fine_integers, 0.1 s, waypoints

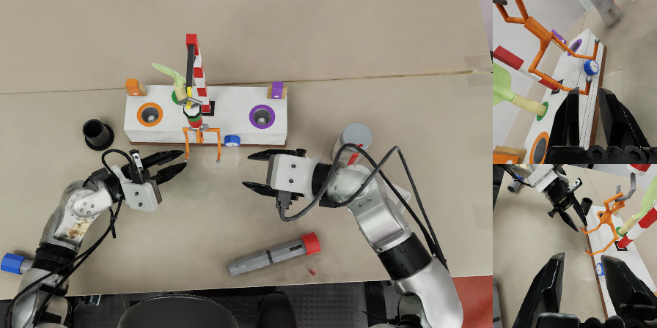R 297 -60 172, 24 87 -42, 96 -16 22, 36. L 338 67 91, 49 -84 -23, -69 -21 -69, 19. Camera 79 -54 924, 29 0 -96, 1 -100 0
29678,-5960,17197,-16253,-15917,-12506,3604,33845,6672,9130,14257,-18548,18400,1859

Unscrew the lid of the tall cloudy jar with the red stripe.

30988,-7534,19152,-18355,-13700,-14229,4420,32379,9215,10059,14118,-18505,18526,1984
